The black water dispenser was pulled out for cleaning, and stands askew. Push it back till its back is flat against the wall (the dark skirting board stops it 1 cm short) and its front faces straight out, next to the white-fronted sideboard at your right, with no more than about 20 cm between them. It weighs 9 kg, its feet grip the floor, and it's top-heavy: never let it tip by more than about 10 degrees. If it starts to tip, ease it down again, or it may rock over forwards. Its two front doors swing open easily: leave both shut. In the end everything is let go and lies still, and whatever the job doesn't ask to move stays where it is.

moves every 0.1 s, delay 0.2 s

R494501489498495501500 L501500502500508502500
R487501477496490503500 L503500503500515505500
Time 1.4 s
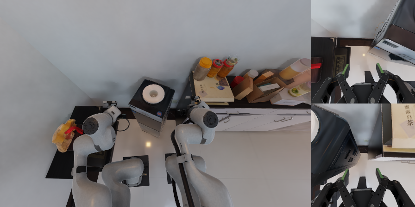C563 R557682326496587549600501505085e552639175 L429683317496588546600501506085e456637170

R478502467495486504500 L504499505500519505500
R470499460496485505500 L506499507500519505500
R464498457498486505500 L507498509500518505500
R471497465500489504500 L505498508500514504500
R468501469500490504500 L504497510500514505500
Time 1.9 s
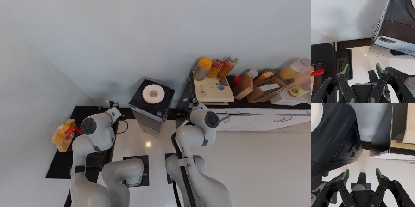C563 R551684318489591541598505517085e556643173 L431683318500588547599506488085e452637170

R463506471499489504500 L503496511500514505500
R457509470498488504500 L503495512500516506500
R465507477499490503500 L502495511500513505500
R463508482499490502500 L502495511500513505500
R459509486499490503500 L502495512500514505500
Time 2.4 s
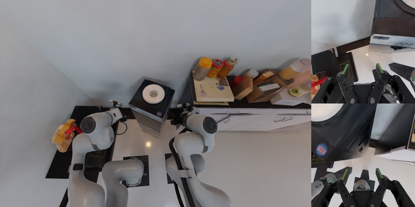C563 R539686309480591536595510529085e562651168 L433684319504589546595511471085e447636170

R453512488497489503500 L503494512500516505500
R462509490498491502500 L502494511500513504500
R462509498497490503500 L503495512500515505500
R462509506497489504500 L503495513500517506500
R465509510496490503500 L503495512500516506500
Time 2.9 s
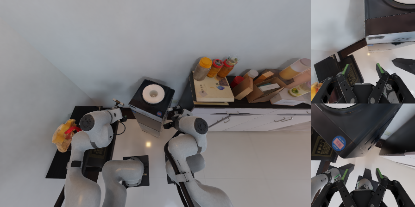C563 R526690304474592530591513540085e568651170 L434683321507589546589515456085e442635172

R469508514496489503500 L504495513500519506500
R474506517495490502500 L505495514500522507500
R482501514496492502500 L504495512500517506500
R489497511497495502500 L504495512500518506500
R493494507498497502500 L504495512499520508500
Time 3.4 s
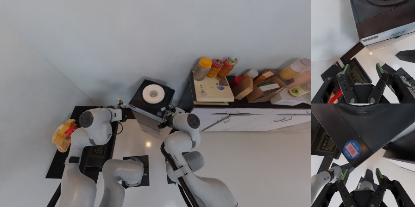C563 R516694307468592524586517549085e573644176 L436683324512589545575521438085e436633175

R495493505 L505495513499523509500
R496493503 L506495514499525509500
R496494502 L506495514499524508500
R497495502 L505495513498523508500
R497498501 L503496511498519507500
